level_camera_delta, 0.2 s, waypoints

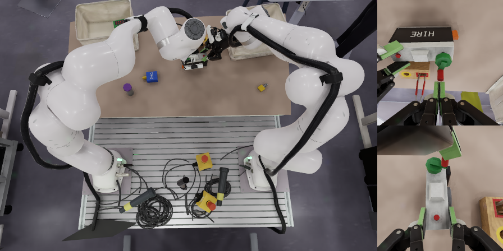R 71 990 659, -69 71 -14, -19 0 98, 39. L -9 925 660, -8 89 45, -98 0 -19, 0. Camera 1069, -1 96 28, 100 1 0

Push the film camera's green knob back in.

R500500500500500500461 L499504500500500500500
